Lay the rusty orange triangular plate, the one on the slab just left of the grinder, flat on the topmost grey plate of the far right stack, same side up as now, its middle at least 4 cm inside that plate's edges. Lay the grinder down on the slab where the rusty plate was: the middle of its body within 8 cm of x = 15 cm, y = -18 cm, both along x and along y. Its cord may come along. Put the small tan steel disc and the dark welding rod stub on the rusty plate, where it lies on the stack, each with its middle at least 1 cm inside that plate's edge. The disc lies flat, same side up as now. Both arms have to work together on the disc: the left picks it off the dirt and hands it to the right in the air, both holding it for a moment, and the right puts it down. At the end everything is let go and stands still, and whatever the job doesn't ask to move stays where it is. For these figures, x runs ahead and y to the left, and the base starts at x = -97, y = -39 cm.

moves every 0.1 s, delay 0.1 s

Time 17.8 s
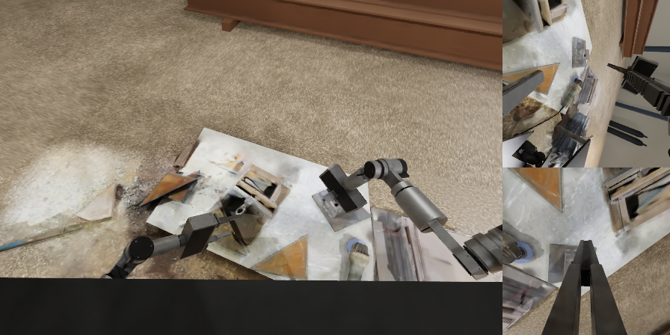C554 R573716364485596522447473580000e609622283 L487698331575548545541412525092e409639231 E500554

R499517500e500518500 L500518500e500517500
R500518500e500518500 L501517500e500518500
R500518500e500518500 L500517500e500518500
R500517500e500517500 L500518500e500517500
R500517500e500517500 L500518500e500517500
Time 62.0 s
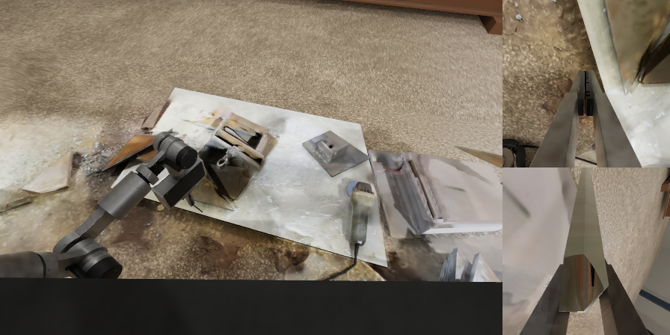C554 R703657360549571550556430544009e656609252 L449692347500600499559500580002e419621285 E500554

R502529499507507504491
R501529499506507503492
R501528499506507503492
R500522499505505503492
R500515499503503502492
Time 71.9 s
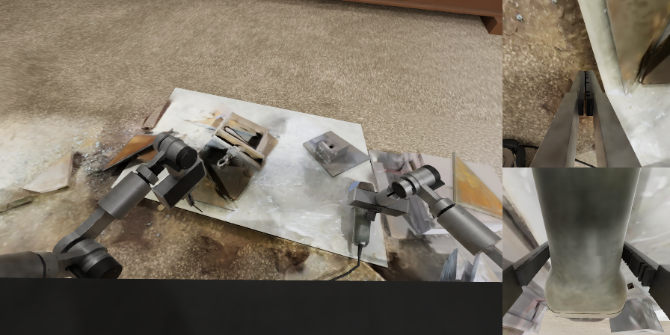C554 R605708353511596528404502529070e630621273 L449692347501600499559500580002e419621285 E500554

R471478507500498500490
R456487510
R447496512501498500490
R443498511501497500490
R442498511501497501490
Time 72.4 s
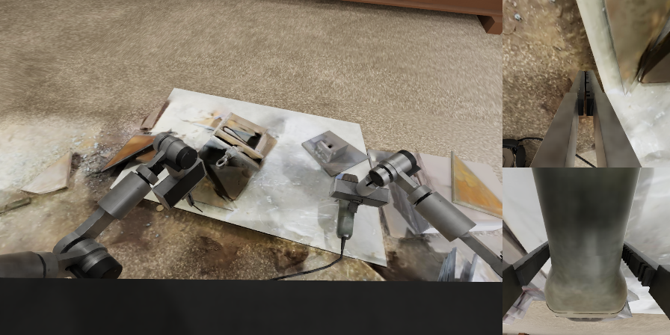C554 R583704357510596528403502526070e619620281 L449692347501600499559500580002e419621285 E500554

R443498511500497501490
R444498511500497500490
R444499512501497500490
R444501512501497501490
R463512508e459497502
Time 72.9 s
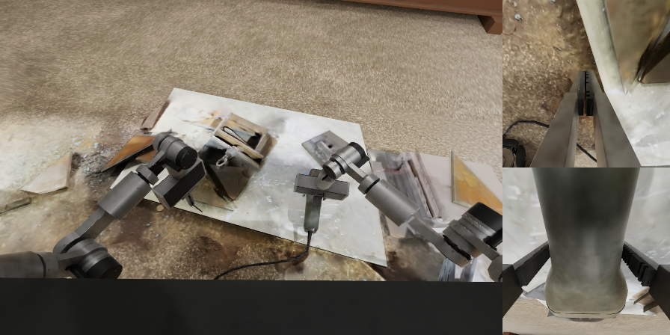C554 R552706363507595529402501521070e596619288 L449692347501600499559500580002e419621285 E500554

R482522504e470501496
R495523500
R497519501
R498512502
R498506501
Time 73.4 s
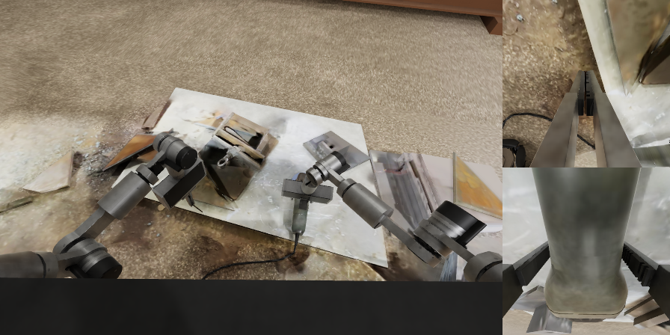C554 R550716363508595529402502521070e586618288 L449692347500600499559500580002e419621285 E500554

R498502501500500500517
R499500501500500500517
R499498502501499500511
hold
hold
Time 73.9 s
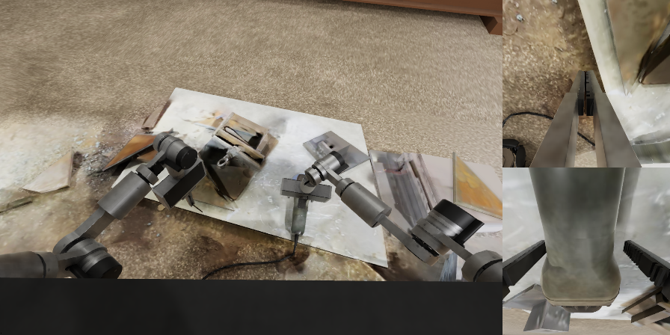C554 R549715365507595530402501520085e586618289 L449692347500600499559500580002e419621285 E500554

hold
hold
R500491499 L507494505501500498498
R500482497 L513488509503499496498
R499466496 L525478517506499494498
R498453494 L535470523507499491498
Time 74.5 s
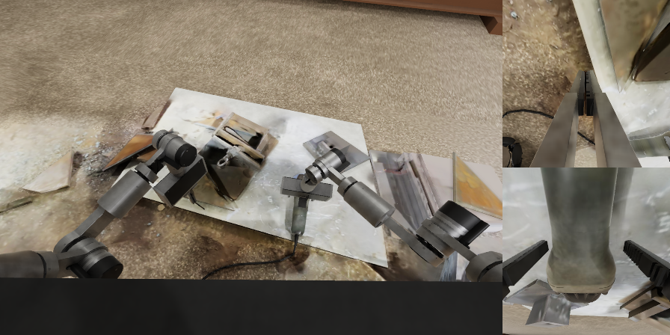C554 R548707363507595530402501520086e589618288 L454688351506600503558494581002e421620286 E500554

R494454497500508509488 L539466525508499490498
R489458501500515518488 L538466525508498490498
R487462504499518522479 L539466525508498490498
R484463505499519523483 L539466525508499490498
R483463506500519523478e507509488 L539465526508499489498
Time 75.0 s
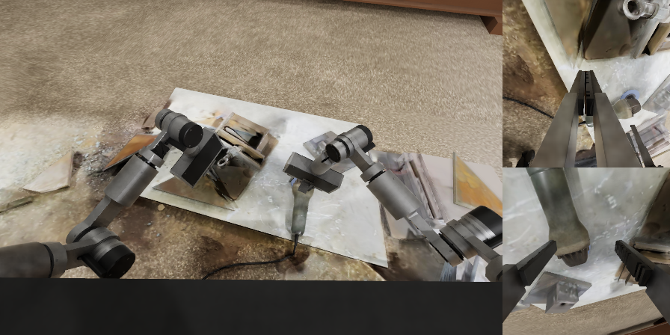C554 R542683364485594531415472545061e598620287 L476669365524595519553471580002e428615290 E500554

R483464506500519524483e504511486 L539465526508499490498
R483464506499520524478 L539465525508499490498
R483464505499519524484 L539465525508499490498
R483463505500519524493 L538466525508498490498
R483464506499519524500 L538466524508498490498
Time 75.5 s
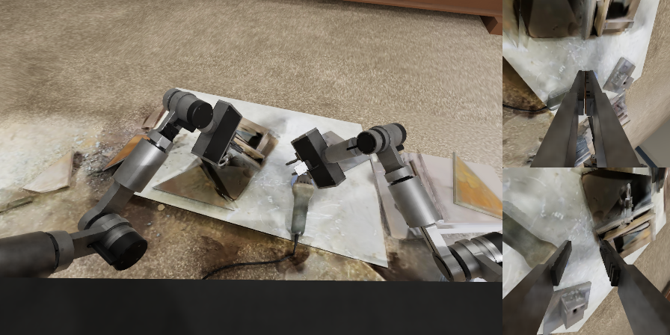C554 R532662368457580542458442570032e599625279 L497651379541585533542449575002e435609293 E500554

R483463506499519524500 L528475518506499492498
R482463505500520524500 L518483512504500495498
R482464505500519523500 L509492506
R483464506499519523500 L502499501
R481473510499517521500
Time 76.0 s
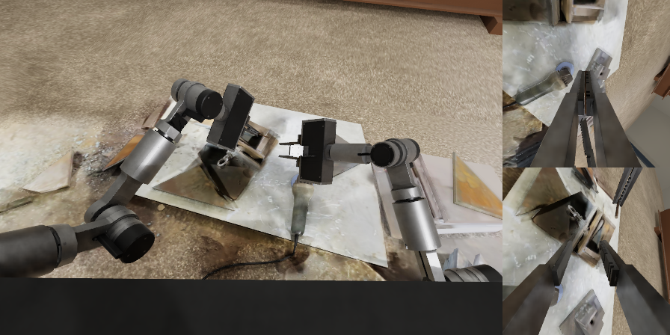C554 R522641371444557560516436575031e592630270 L506643385548579539537441572002e438605295 E500554

R478482514500514519500
R477497519500508510500
R477510523
R483510519
R489506512
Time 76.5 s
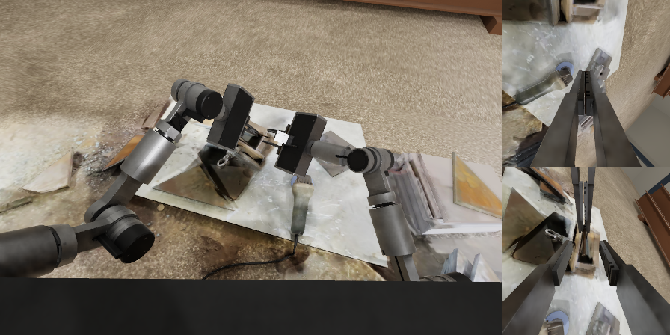C554 R511641382444548568536441572031e581630267 L506643385548579539537441572002e439605295 E500554

R495503505500500500469
R499500501501500500469
R500500500501500500480
R500500500500500500494
hold
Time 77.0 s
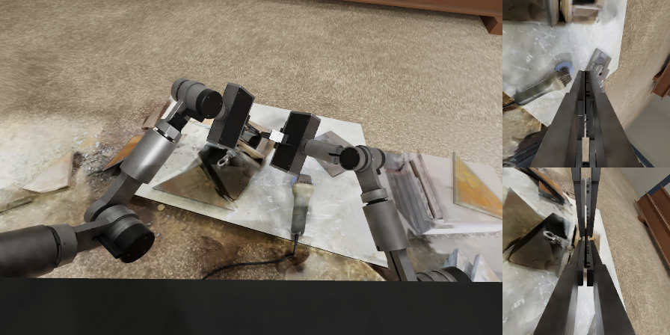C554 R510642382444548568536441572003e580629269 L506642385548578540537441572002e438605295 E500554

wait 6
L500500500500500500520
L500499500500500500520
L500500500500500500513
L500500500
R505497495 L496494497
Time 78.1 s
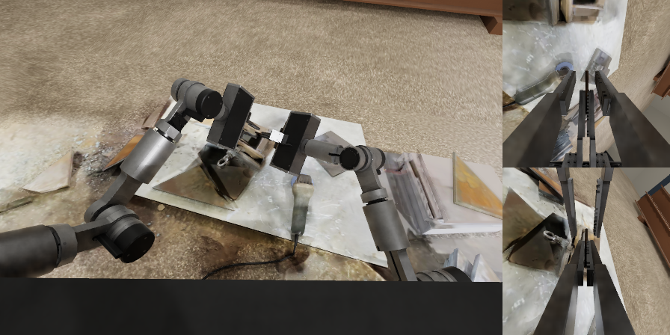C554 R510641382444547568536440572003e582630266 L506642384548578539537441572022e437606295 E500554

R510494490 L493489494
R533497487499505502498 L480488488500503502500
R555502484499510504498 L467489483501507504500
R567510486498513506498 L456511485502514508506
R572516490497515507498 L449531488502519512506
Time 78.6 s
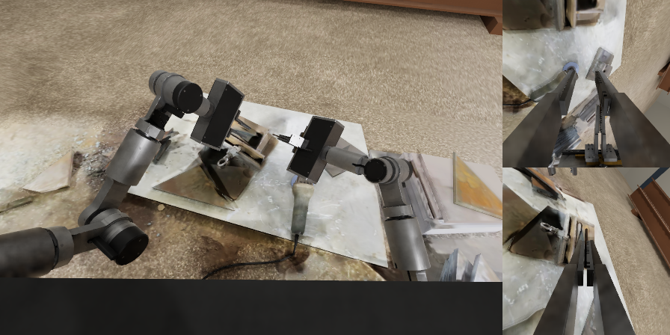C554 R535641375452545575551445566003e590635255 L490641377547582533554444563026e428609294 E500554

R574519491497516507498 L445537488502520513507
R574517490498516507498 L446537488503520513505
R574517490498516507498e526504466 L446538488503520513507
R574516491498516507498e526502470 L446537488503520513505
R574516490497516507498 L447537488503520513505
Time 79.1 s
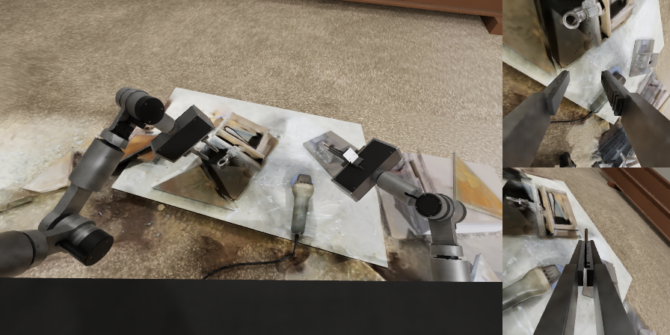C554 R571649371468543585574455550003e600638239 L464659372537590523583456534037e409613293 E500554

R573516490497516507498 L446537488502520513500
R574516491498516507498 L446537489502520512500
R574516491498516507498 L446537489503520512500
R573516490498516507498 L446537488503520513500
R573515490498516507498 L446537488503520513500
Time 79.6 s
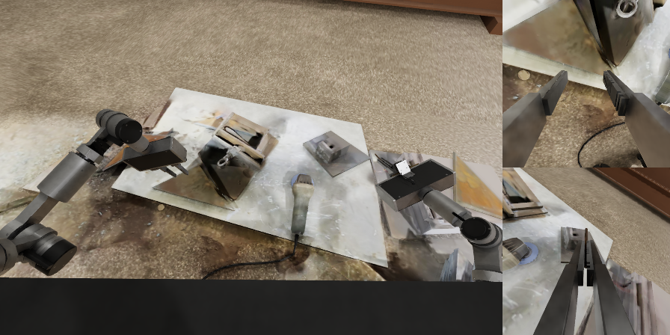C554 R616658366492543590592469523003e610636228 L432681365521596516598480491040e391616288 E500554

R574515491498516507498e518496494 L448539488503520513500
R574515491498516507498e519496498 L449541488503521513500e480505485
R574515491498516507498 L459544491502516511500
R573515491498516507498 L470547493501511508500
R573515491498516507498 L482547495501506504500
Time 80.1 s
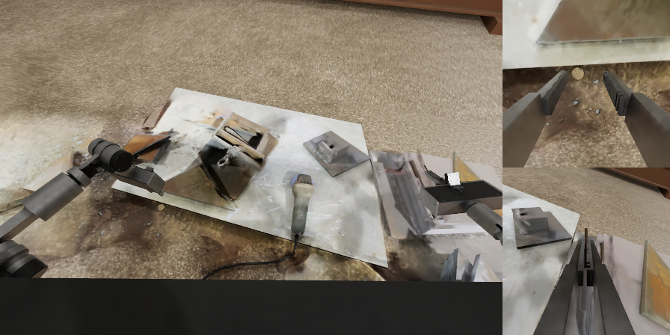C554 R652666361511547587598482498003e617634228 L411702361508598516592499462040e383617283 E500554

R573514491498516508498 L490546497
R573514491498516508498 L496534499
R574514491498516507498 L500522500
R573515491498516507498 L501510501
R572516492498516507498
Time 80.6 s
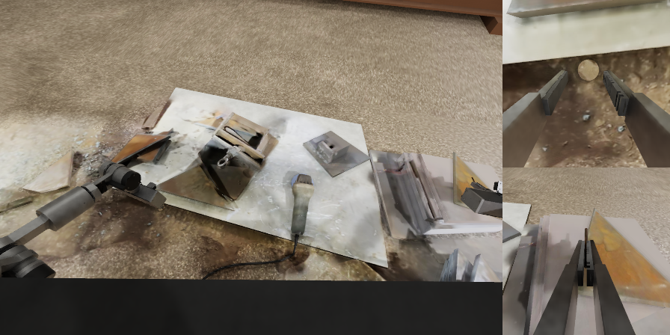C554 R693674356530554579594496468003e625632237 L408719359507599516592500461040e386619282 E500554

R545526495499510504498
R518534499500504501498
R504531500
R501521500
R500512500
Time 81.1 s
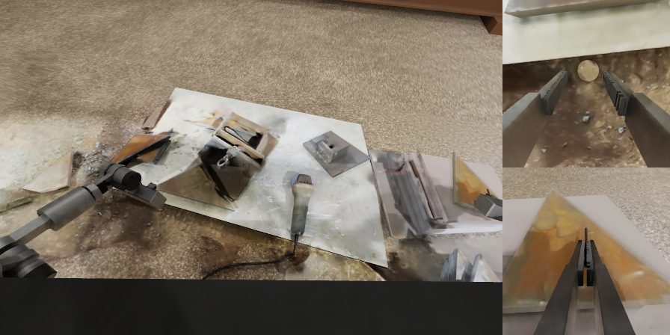C554 R706689354535556575591498458003e630629245 L408719359507598516592500461040e386619282 E500554

R500507500
R500503500500500500520
R500500501500500500520
R500500500500499500512
R500501500
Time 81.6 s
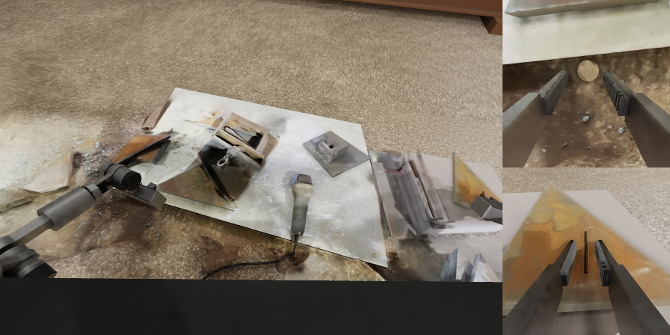C554 R706690354535555576591498459022e630629246 L408719359507598516592500461040e386619282 E500554

hold
hold
hold
R499496499 L501505500
R499492498 L503510501500501499500
R497485496 L503512502
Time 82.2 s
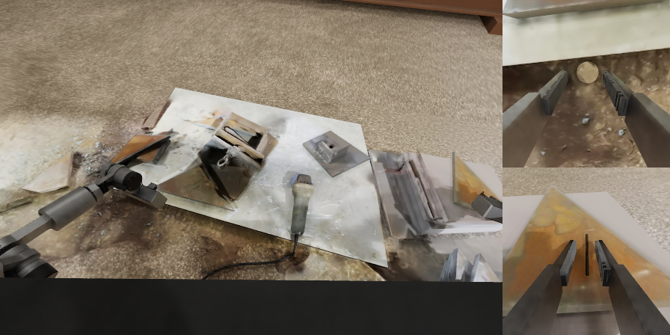C554 R706688354535555576591499458022e630629244 L409721360507598516592500460040e387619282 E500554

R495480495 L503512502501501499500
R487475494499500500510 L502509501
R480469494499500500510 L501506500
R476470494500500499515 L500503500500500500474
R474470494500500499512 L500500500500500500474
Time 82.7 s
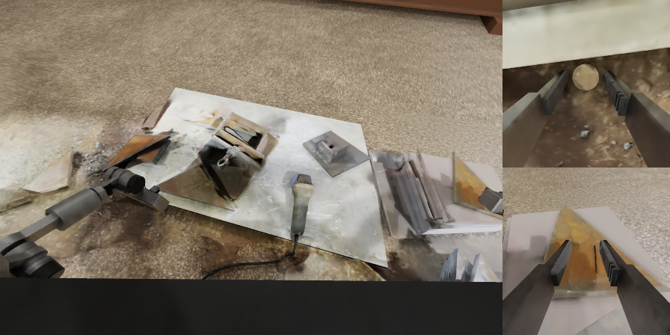C554 R696671352535555576591499458041e627631237 L409725360508598517591500459029e390619284 E500554

R480478496500499500509 L500500500500500500484
R488486497500499500505 L500500500500500500487
R494493499 L500500500500500500487
R498499500 L500500500500500500487
L500492500
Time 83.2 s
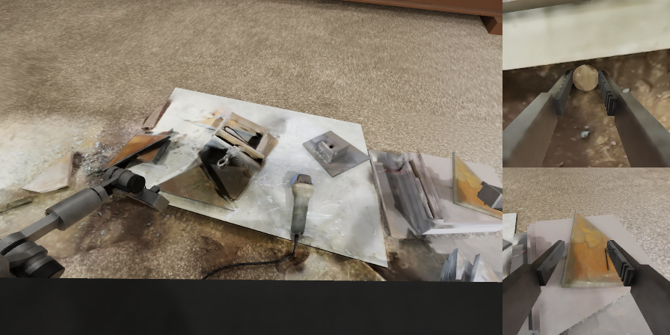C554 R691666350535555576591499459048e623633234 L409725360508598517591500459027e389619283 E500554

L500484500
L500476500
L499471500
L498476499
L499481500
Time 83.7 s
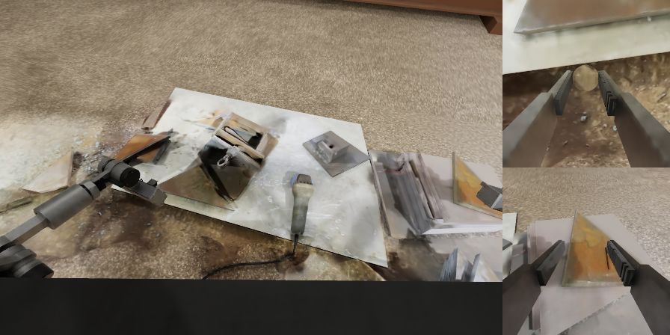C554 R691666350535555576591499459048e623633234 L410711361509598517591499459027e384619282 E500554

L500490500
hold
hold
hold
R488497502500497498500 L500491500
R475495504500494497500 L501481500
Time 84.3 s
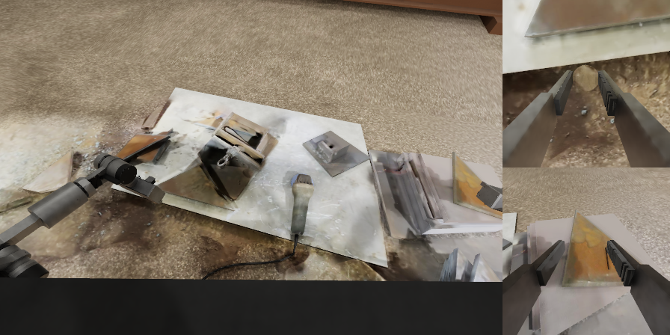C554 R688665351534554577592497461048e621633231 L410707360509598517591499459027e383618281 E500554

R453492506501489495500 L512467503501500499490
R436488508502484493500 L524455505503500497490
R430488509502483492500 L541458508505500494490
R429488509502483492500 L554465511507501492490
R428487509503483493500 L559467512508501492490
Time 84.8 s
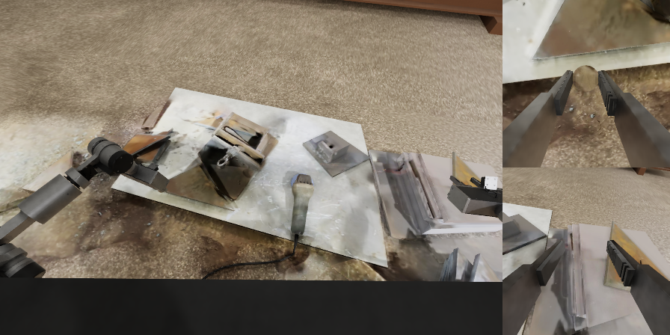C554 R656659355518549585598486487048e616634225 L427688364517596524591495459027e384618282 E500554

R429487508503483493500 L559468511507500492490
R429487508502483493500 L560468511507501491490
R429487509502483492500 L559467512508501492490
R430487509502483492500e501501503 L559467512507501492490
R429487509502483492500e502502507 L560467512507501491490
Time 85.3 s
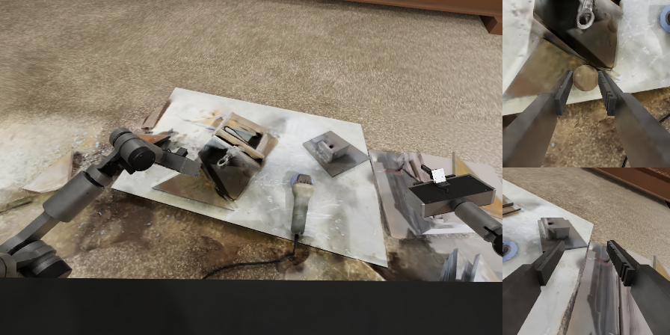C554 R617652360496544590594472518048e612635222 L459671370531588536589486457027e397620285 E500554

R430486509502483492500 L560467512508501491490e536502504
R429486509503483492500 L560467512508501492490e538501504
R429486509503483492500 L561467512507500492490
R429486509502483493500 L560467512507500492490
R430486509502483492500 L560466511507501491490
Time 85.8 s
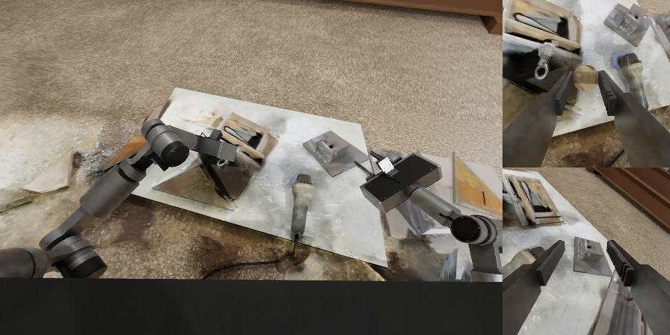C554 R578645365473543586578457545048e610637232 L492653377544576548586479454027e415619288 E500554

R430486509503483492500 L559467511508501491490
R429485510503483493500 L544476509506501494490
R429485509502483492500 L529484505503501496490
R429484509502483492500e485493547 L513491503
R429485509503482492500e484489548 L503497501
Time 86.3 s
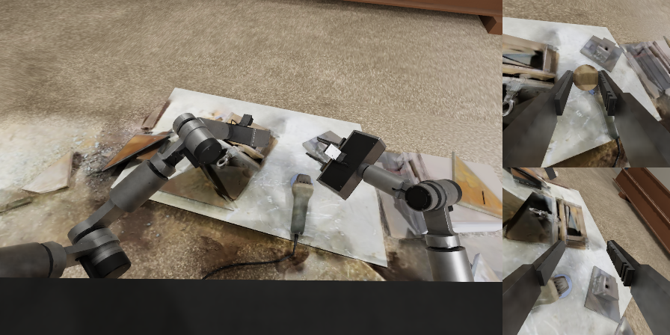C554 R539638369453545576553445565048e601636253 L512642381552567553583474451027e427615290 E500554

R437491514503485493500
R443498518502488495500
R459505522501494498500
R473512524
R483511518
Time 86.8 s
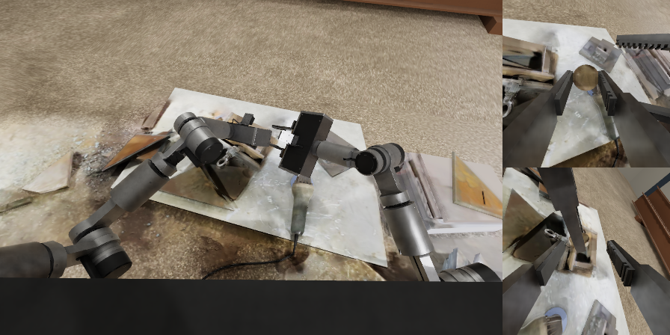C554 R513640380444547568536440571048e592630270 L512642381552567553583474451027e427615290 E500554

R488507511
R494504506500500500466
R499501501500500500466
R500500500500500500477
R500500500500500500487
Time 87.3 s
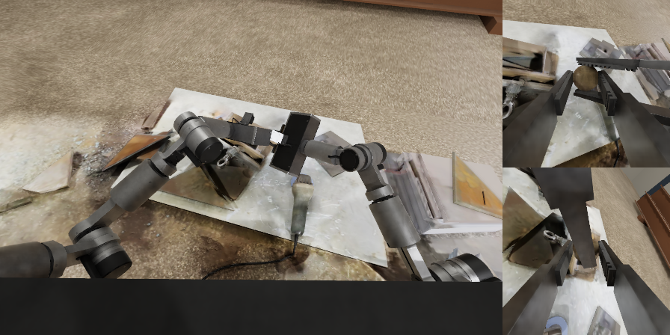C554 R510642382444548568536440572027e589629273 L512641381552566554583474450027e427615290 E500554

R500500500500500499487
R500501500500500499487
hold
hold
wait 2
L499500500500500500517
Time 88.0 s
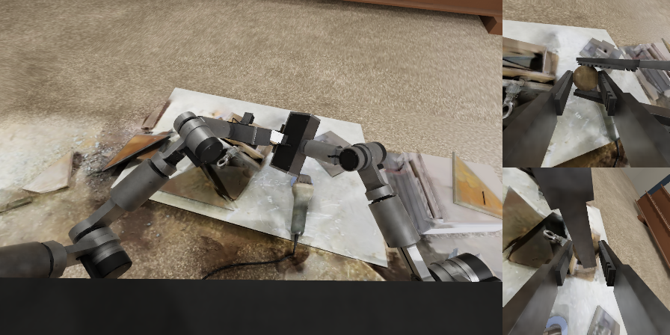C554 R510642382444548568536440572027e589629273 L512641381552566554583474451030e427615290 E500554

L499500500500500500517
L500500500500500500510
hold
L495494496
L492487493
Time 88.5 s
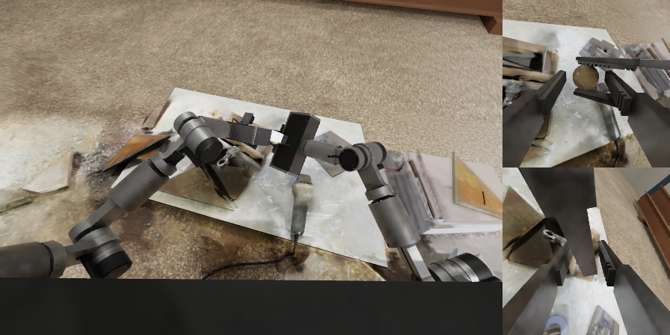C554 R510642382444548568536440572027e589629272 L512640380553566553583474450043e425615290 E500554

R505497495 L480479489
R510494490 L469472486
R532497488500505503490 L459482490
R552501486500510506490 L452492495
R564510489500515507490 L450496497
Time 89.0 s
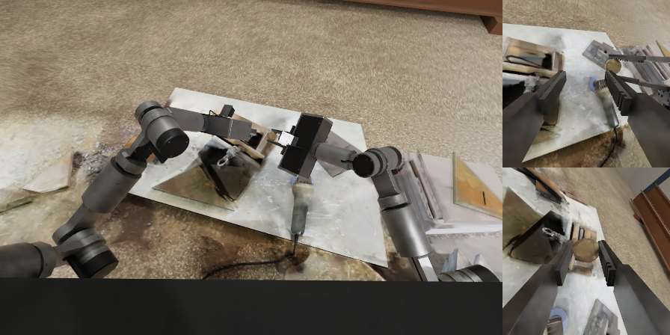C554 R523639377447545572543441568027e595632264 L494629375553566553583474450043e416617290 E500554

R570516493499518507490 L451496498
R572518494499518507490 L463498499
R571517494500518508490 L476499499
R571517494500519508490 L489500499
R571517494499519508490 L497501499
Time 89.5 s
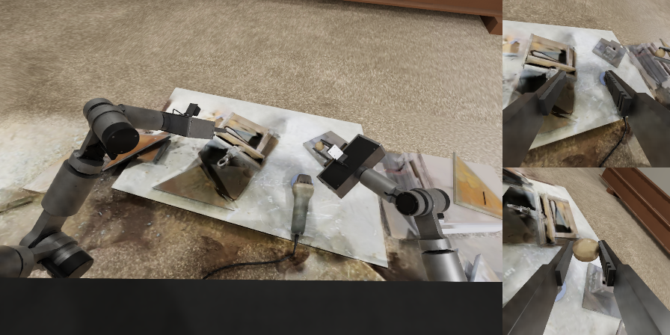C554 R565648374472538588575452545027e605637241 L477628375553566554583474451043e403619288 E500554

R570516494499518508490
R571516494500518507490e509499475
R571517494500518508490
R571516494500518508490
R570515494500519508490
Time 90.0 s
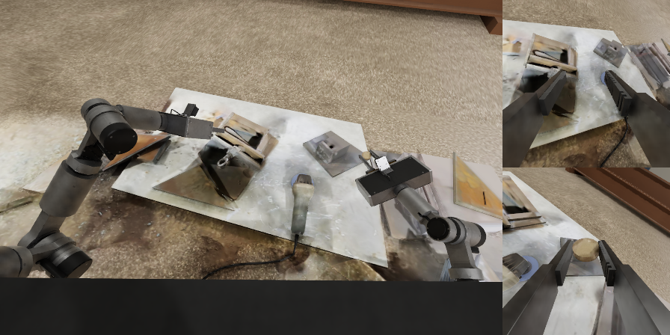C554 R600655372495536593591464519027e607637230 L477628375553566553583474451043e403619288 E500554

R570515494499519508490
R570516494499518508490
R570515494500518507490e501500503
R570515494500518508490
R570515494500518508490
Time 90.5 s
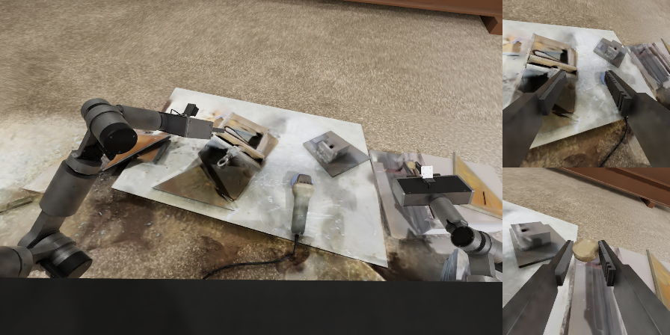C554 R643664368525539589596480481027e605637231 L477628375553566553583474451043e403619288 E500554

R571514494500519508490
R570514494500519508490
R569515495500518508490
R570514495500518508490
R568517495500518507490
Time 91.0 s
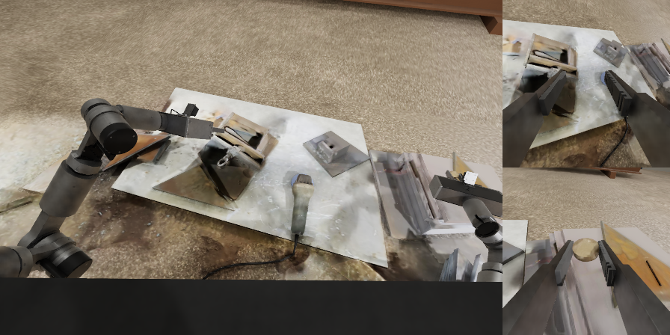C554 R682673364549544575585494448027e607636244 L477628375553566553583474451043e403619288 E500554

R566519495500519508490
R539526498500511505490
R513531501
R503529499
R502520499
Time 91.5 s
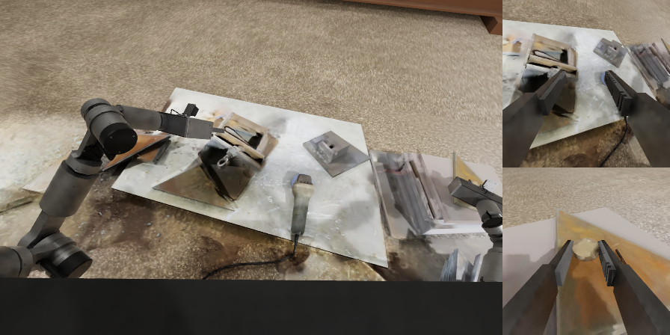C554 R697686363556547568578499437027e612633253 L477628375553566553583474451043e403619288 E500554

R500512500
R500506500
R500502500500500500515
R500500500500500500515
R500501500500499500509e504500497
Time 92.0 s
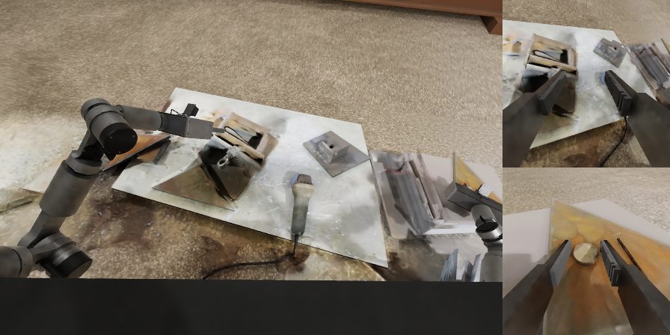C554 R697689363556547568578499437041e615633253 L477628375553566553583474451043e403619288 E500554

hold
hold
hold
R499496499
R499491498
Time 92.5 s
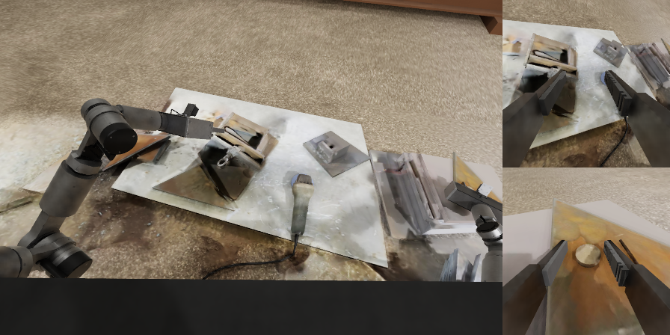C554 R697688364555547569578499438041e615633252 L477628375553566553583474451043e403619288 E500554

R498484496
R497479494
R499473488501500500533
R502468483501500500533
R501478485500500500535
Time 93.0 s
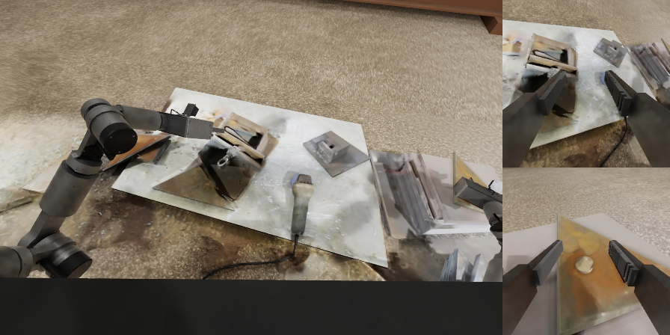C554 R697673358556546569578499438072e609635249 L477628375553566553583474451043e403619288 E500554

R500486490500500500522
R500494496500500500509
hold
hold
hold
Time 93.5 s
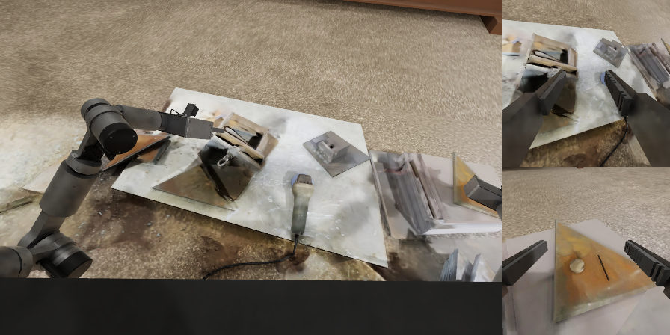C554 R697671356556546569578499438087e608635247 L477628375553566553583474451043e403619288 E500554

hold
hold
hold
hold
hold
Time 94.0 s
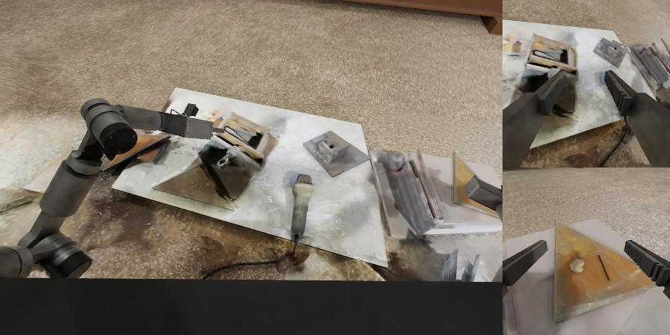C554 R697671356556546569578499438087e608635247 L477628375553566553583474451043e403619288 E500554

hold
hold
hold
hold
hold
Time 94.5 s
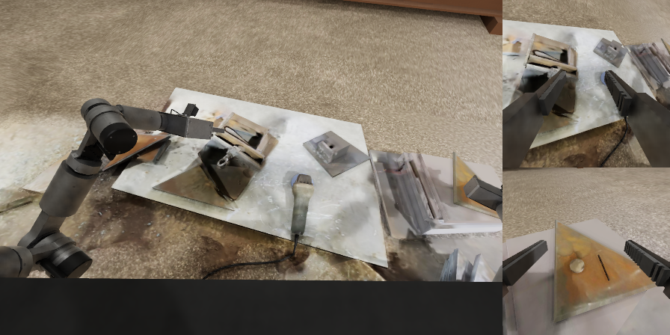C554 R697671356556546569578499438087e608635247 L477628375553566553583474451043e403619288 E500554

hold
hold
hold
hold
hold
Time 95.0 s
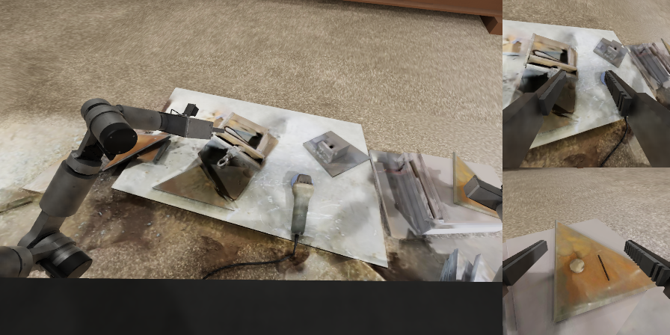C554 R697671356556546569578499438087e608635247 L477628375553566553583474451043e403619288 E500554

done
